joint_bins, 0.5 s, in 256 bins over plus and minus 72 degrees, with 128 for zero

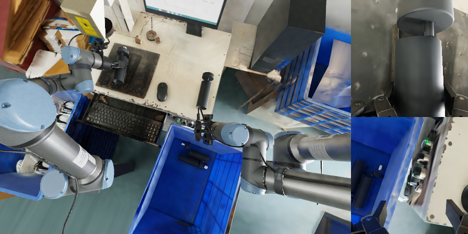R joints -10 -83 -144 -29 79 -13, 244 -137 69, 23 20 -95, 97 0 24, 77. L joints -80 -115 -118 -19 64 6, 617 327 36, 35 -38 -86, -9 -92 37, 61. Camera 102 1 868, 24 0 -97, 0 -100 0

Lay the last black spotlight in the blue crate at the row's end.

107 131 135 125 134 173 225 128 128 128 128 128 128 61
